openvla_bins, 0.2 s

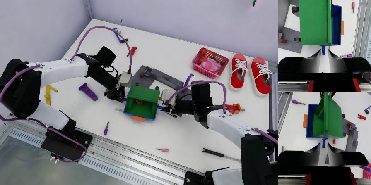R 105 64 809, -81 -3 58, 24 -93 27, 26. L -72 25 834, 71 55 44, -25 78 -58, 26. Camera 800, 1 -53 -85

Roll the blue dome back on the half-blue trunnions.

134 128 124 128 129 129 76 124 125 124 128 128 128 75
